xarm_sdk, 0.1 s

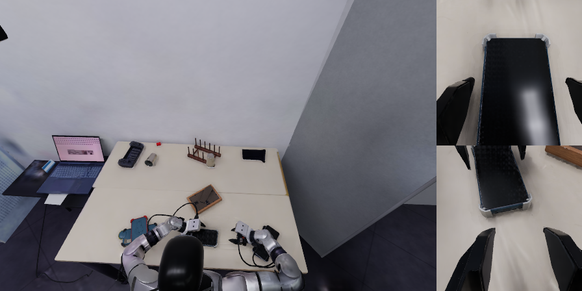R 234 -161 82, 25 78 -58, 95 -32 -2, 44. L 250 -16 48, -9 -79 -61, -99 11 0, 82. Camera -101 -68 1036, 70 -3 -71, -2 -100 2
right.set_servo_cartesian([233.6, -161.0, 81.8, -178.4, -54.8, 69.9])
right.set_gripper_position(451)
left.set_servo_cartesian([250.1, -15.6, 48.3, 179.7, -52.4, -95.9])
left.set_gripper_position(842)

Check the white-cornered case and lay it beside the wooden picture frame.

right.set_servo_cartesian([233.5, -160.8, 81.8, -178.2, -54.7, 69.7])
right.set_gripper_position(458)
left.set_servo_cartesian([247.3, -15.2, 45.0, 188.2, -48.1, -102.0])
left.set_gripper_position(850)
